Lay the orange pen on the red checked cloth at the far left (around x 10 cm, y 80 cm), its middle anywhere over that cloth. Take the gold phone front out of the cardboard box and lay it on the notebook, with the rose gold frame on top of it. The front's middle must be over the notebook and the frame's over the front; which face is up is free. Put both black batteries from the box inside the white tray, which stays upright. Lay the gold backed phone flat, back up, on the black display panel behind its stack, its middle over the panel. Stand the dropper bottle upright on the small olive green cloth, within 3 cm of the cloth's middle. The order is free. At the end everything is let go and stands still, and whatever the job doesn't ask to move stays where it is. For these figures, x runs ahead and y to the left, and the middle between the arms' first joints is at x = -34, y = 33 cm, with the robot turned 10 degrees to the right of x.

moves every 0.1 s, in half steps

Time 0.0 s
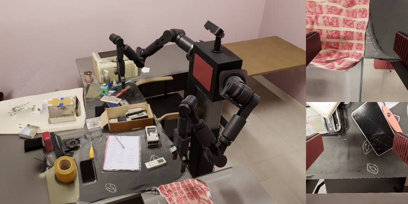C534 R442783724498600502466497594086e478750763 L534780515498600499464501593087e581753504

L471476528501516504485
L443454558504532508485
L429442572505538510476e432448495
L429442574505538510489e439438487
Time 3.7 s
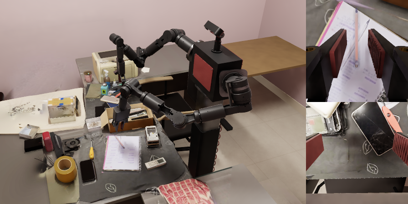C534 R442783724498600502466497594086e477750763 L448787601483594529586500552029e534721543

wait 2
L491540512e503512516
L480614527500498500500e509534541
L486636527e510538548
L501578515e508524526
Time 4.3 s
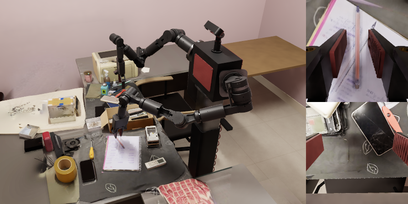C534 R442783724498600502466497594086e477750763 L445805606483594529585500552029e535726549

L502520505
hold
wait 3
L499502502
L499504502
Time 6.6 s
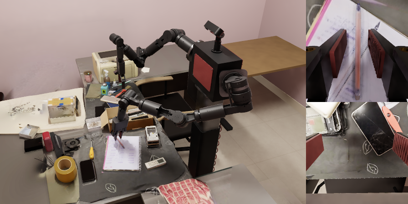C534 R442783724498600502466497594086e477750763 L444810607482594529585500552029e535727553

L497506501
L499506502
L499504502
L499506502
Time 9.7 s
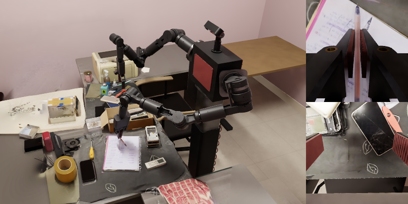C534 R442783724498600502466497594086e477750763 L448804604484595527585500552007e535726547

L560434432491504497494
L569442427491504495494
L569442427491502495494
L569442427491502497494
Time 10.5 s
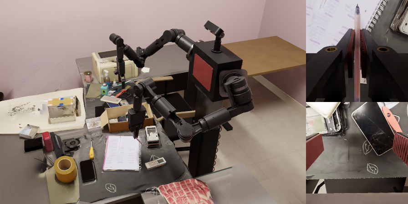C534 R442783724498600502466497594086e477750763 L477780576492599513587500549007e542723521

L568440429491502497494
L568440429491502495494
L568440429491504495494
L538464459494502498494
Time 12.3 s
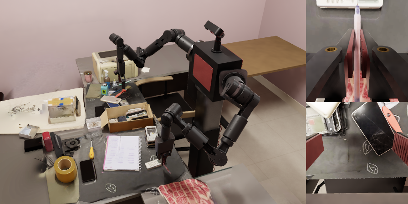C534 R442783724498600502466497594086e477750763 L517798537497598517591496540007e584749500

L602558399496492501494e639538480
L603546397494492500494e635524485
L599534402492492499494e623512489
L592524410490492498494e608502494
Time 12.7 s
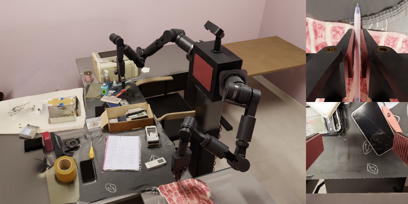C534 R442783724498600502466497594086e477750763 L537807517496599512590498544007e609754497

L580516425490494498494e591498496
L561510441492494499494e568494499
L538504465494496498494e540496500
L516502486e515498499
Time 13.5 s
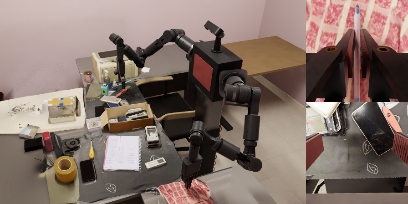C534 R442783724498600502466497594086e477750763 L547808507497600507588500547007e621753497

hold
L500502500
L500504500
L502506501
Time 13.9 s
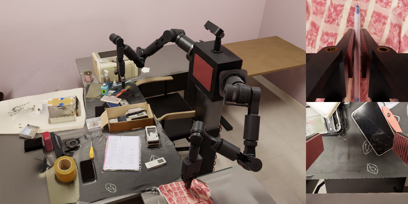C534 R442783724498600502466497594086e477750763 L547808507496600507588500547007e621753497

L500506500
L500506500
L500506500
L500506500
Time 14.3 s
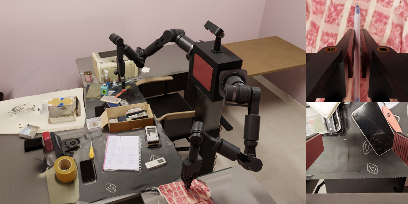C534 R442783724498600502466497594086e477750763 L547809507496600507588500547007e622753497

L502506501
L500500500
L500500500
hold
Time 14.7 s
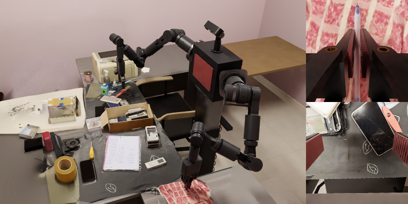C534 R442783724498600502466497594086e477750763 L547810507496600507589500547007e622754497

hold
L500500500500500500518
L500500500500500500518
L500500500500500500516
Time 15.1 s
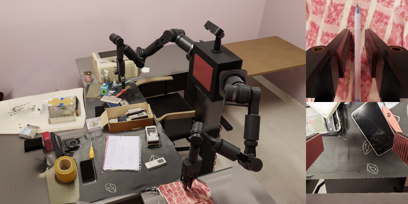C534 R442783724498600502466497594086e477750763 L547810507496600507589500547022e622754497

L500500500500500500505
hold
hold
hold
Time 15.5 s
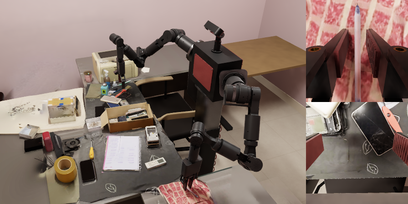C534 R442783724498600502466497594086e477750763 L547810507496600507589500547023e622754497

L490470522502500501500
L481438542505500504500
L466432564508502507500
L460440577511502506500
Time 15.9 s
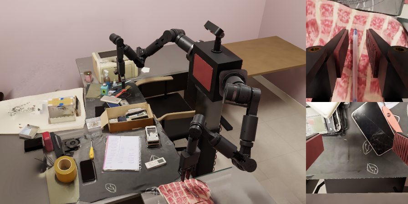C534 R442783724498600502466497594086e477750763 L543800516494599511588500548023e613754497

L457442584511502506495
L457442584510502508495
L459442585510504508493
L459442585510502508500
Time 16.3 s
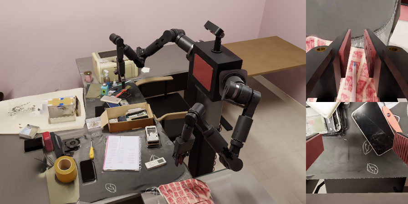C534 R442783724498600502466497594086e477750763 L535788533490598518588500548016e597755500

L457442584510502508500
L457442584510504508500
L458442587511502506495
L458442587511502506495
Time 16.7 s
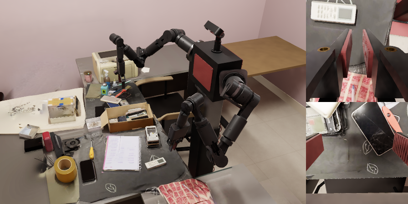C534 R442783724498600502466497594086e477750763 L527777551486596525587500549012e581754506

L459440585510504508495
L459440585510502508500
L459442585510502508500
L461442586510502508500
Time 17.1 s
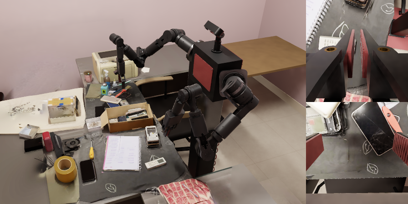C534 R442783724498600502466497594086e477750763 L519767565482593531588501548007e567750512

L461442586511502506500
L461442586511502506500
L461442586510502508493
L461442586510502508493
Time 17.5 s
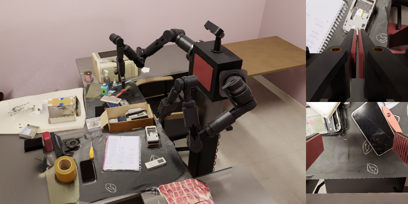C534 R442783724498600502466497594086e477750763 L511754585478589539588501548001e554744522

L477464551507502505500
L492486516
hold
hold
R513480469487500495485
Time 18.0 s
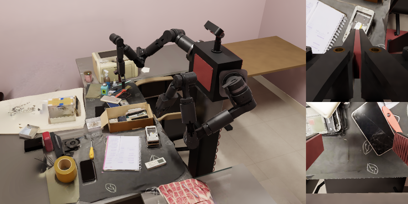C534 R442783724498600502466497594086e477750763 L509751590477588541588501547000e550742525

R529460438476500491485
R534450423470500489473
R533450420468500488486e491492471
R533450420468500488478e490492480
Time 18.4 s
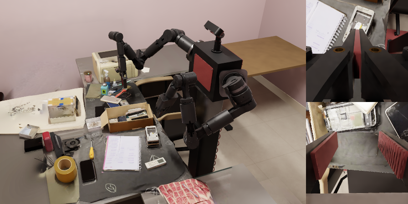C534 R449773708506598481468520593052e476750755 L509751590477588541588501547000e550742525

R533450425470498489486
R533448425470500489476
R534448423468500488487e503502469
R521470454481500493492e500500494
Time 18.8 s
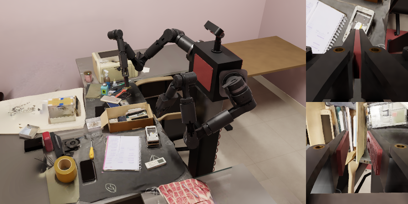C534 R456763694514591461471541586024e476750748 L509751590477588541588501547000e550742525

R507492488494498500500
hold
hold
hold
R504514482e506506496
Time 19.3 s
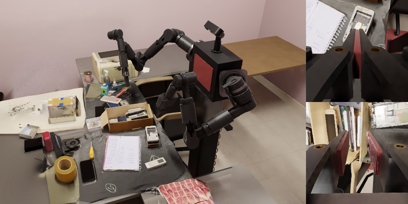C534 R456763692514590460470543585024e477751748 L509751590477588541588501547000e550742525

R516550438503500499500e526524486
R539590393e549544475
R560608369e566554471
R573596375e565548472
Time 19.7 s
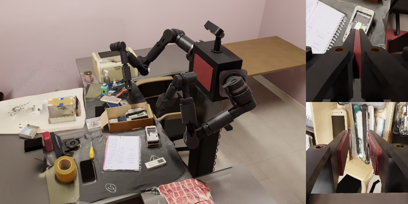C534 R464780671514591460471542586024e485758744 L509751590477588541588501547000e550742525

R558564415497496501500e547532483
R528526463e521514495
R507506492
hold
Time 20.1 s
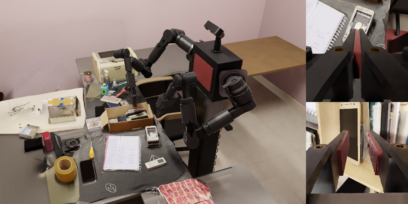C534 R470786663514590460469543585024e491761742 L509751590477588541588501547000e550742525

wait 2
L498508510503500499500e505508504
L493524538509504499500e518528515
L482548572518506498500e537554528
L477572600527506497500e560578541
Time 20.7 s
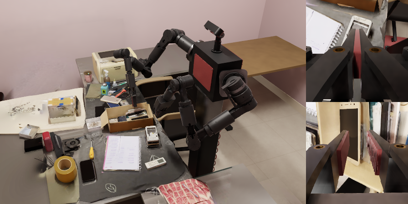C534 R470785663514590460469543585024e491761742 L505757599478584550590497544000e556750529

L472592613530504500500e581592553
L471606615531500503500e601596562
L473616611528496506500e615590569
L476622597523494508500e625578573
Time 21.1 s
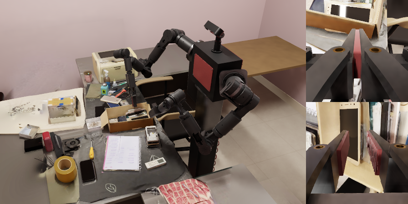C534 R470785663514590460469543585024e491761742 L498777622474571565590494543000e575767541

L483620583517492511500e627562573
L492610565513490511500e622546569
L499594549509490512500e608530560
L504572536504492508500e583516547
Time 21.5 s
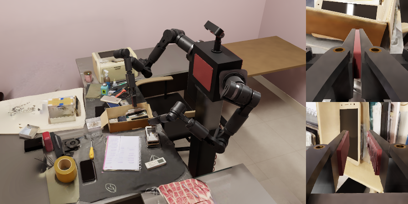C534 R470785663514590460469543585024e491761742 L495798634464563569588499547000e597776554

L505544521501496504500e549508530
L503516510e521502514
L502504501
hold
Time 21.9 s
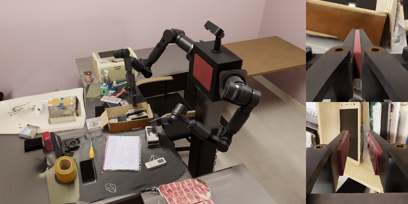C534 R470785663514590460469543585024e491761742 L496802636462562568588501548000e602777557

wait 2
L501502503
L501502504
L498502506e491498461
L498502506e487496447
L498506499
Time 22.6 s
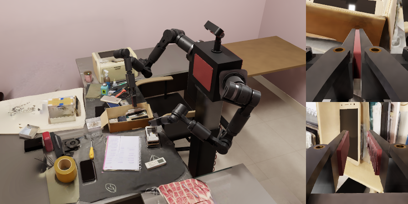C534 R470785663514590460469543585024e491761742 L495802637462562569588501548000e601776552

L497504501
L499502504e489494460
L498500506e485492448
L498504499
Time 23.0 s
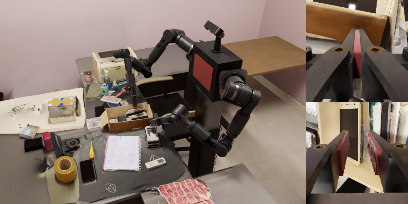C534 R470785663514590460469543585024e491761742 L495802637462562568588501548000e598775545

L499504502
L499502504e489492466
L498502506e483488458
L500500500500500500500
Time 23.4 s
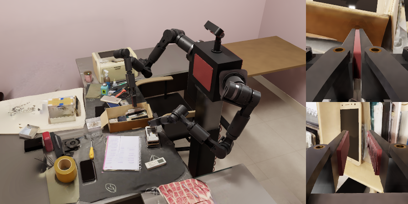C534 R470785663514590460469543585024e491761743 L495803638462562568588501548000e596774540

L500500500
hold
hold
R508520495502502501500e501504520
R540564484501500503500e510510565
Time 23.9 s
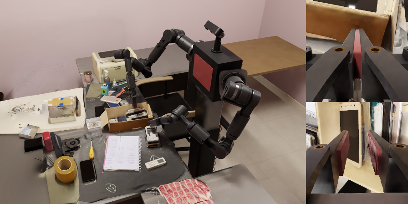C534 R471789662513591459471542586024e491762746 L495803638462562568588500548000e596774539

R582598485e517514600
R589588496501496496500e517508589
R549544505e508502543
R511510504
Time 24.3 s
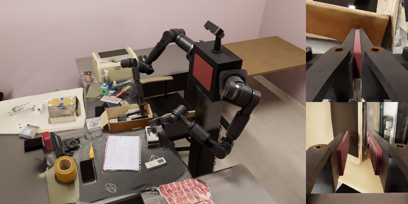C534 R483802661514591460470542585024e493763759 L495803638462562568588501548000e596774539

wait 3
R501502498
R501504498
R501504498
R501504498
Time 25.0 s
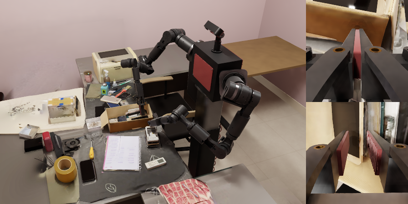C534 R483802660514590460469543585024e493763759 L495803638462562568588501548000e596774539

R503504499
R503504497
R501506496e493494508
R501506496e490492509
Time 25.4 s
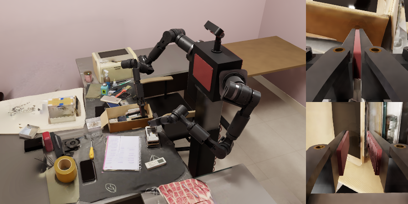C534 R484803660514591460470543585024e493763759 L495803638462562568588501548000e596774539

R500506500
R501504498
R503504499
R503504497
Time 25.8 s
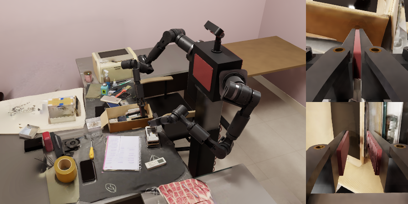C534 R484803659514591460469542585024e493763760 L495803638462562568588501548000e596774539

R501504496
R501504496
R501506498e493494508
R503506499e492492510
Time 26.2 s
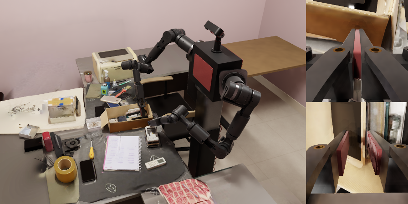C534 R484804659514590460470543585024e493763760 L495803638462562568588501548000e596774539

R500506500
R501504498
R501504496
R503504497
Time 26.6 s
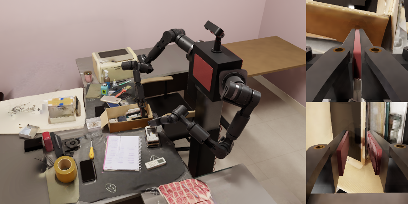C534 R485805658515591460469543585024e492762761 L495803638462562568588501548000e596774539

R501504498501500503500
R501504498
Re493494508
Re493494508
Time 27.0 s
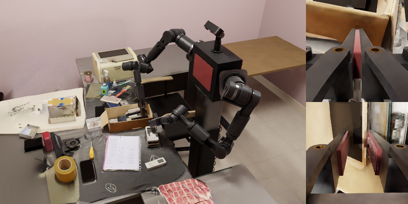C534 R485806658514591460469542585024e492762761 L495803638462562568588501548000e596774539

hold
hold
hold
R498494499496498499500
R496490499494498498500
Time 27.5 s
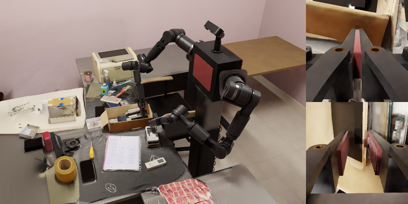C534 R485805658514590459469543585024e492762762 L495803638462562568588501548000e596774539

R499488497493500495500
R502488494492500497500
R503488492491500497500
R503486491491500497500
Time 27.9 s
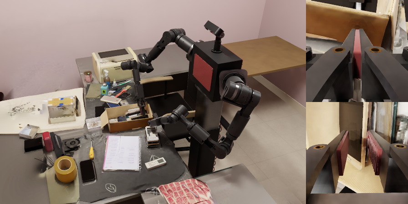C534 R485803657516587454470549582024e492762764 L495803638462562568588501548000e596774539

R504486489e494494506
R505488487e486490497
R503492492
R501496496
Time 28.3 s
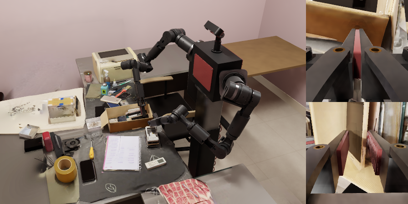C534 R485801655517587453470550581024e491761764 L495803638462562568588500548000e596774539

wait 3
R501500498
R502500494
R503500492
R503498492
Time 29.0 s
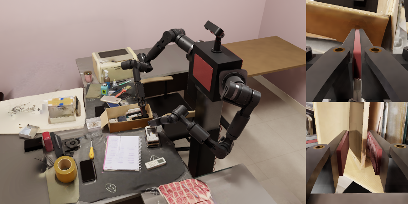C534 R486800654517586453470550581024e491761763 L495803638462562568588500548000e596774539

R502498494
R502498494
Re489492502
R501500498500500500495e488490504
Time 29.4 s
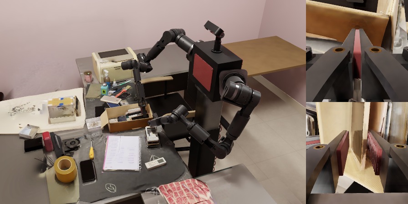C534 R486800653517586453470550581024e490761763 L495803638462562568588500548000e596774539

R499502497502500501495
R502500494500500500495
R502500494
R501500496
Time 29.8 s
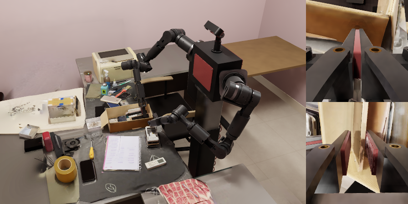C534 R487800652517586453470550581019e490760763 L495803638462562568588500548000e596774539

R501500496
R501502498
R500504500e492492505
R499504502e491490507
